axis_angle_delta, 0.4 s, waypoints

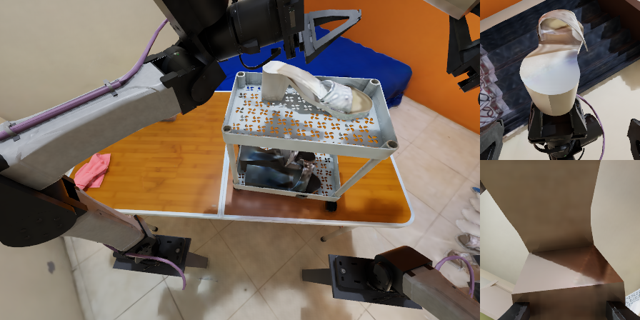R 244 -196 534, 86 45 26, 37 -19 -91, 42. L 261 -85 528, 6 -95 29, -43 24 87, 88. Camera -28 11 620, 50 10 -86, 11 -99 -5

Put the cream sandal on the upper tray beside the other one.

right rotation: -0.63 0.76 0.16 0.6; gripper: 0.0
left position: 1.5 -0.7 -1.5; rotation: 0.21 0.72 0.66 2.9; gripper: 9.0
